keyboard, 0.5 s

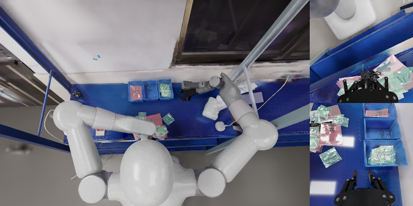R 159 1051 457, -71 71 0, -10 -10 99, 28. L -38 1107 191, 1 100 -2, -92 2 39, 3. Camera 1163, 0 93 36, 100 0 0

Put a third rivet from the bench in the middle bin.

R> x1 L> a1 r15 w3 q4 l1 x3
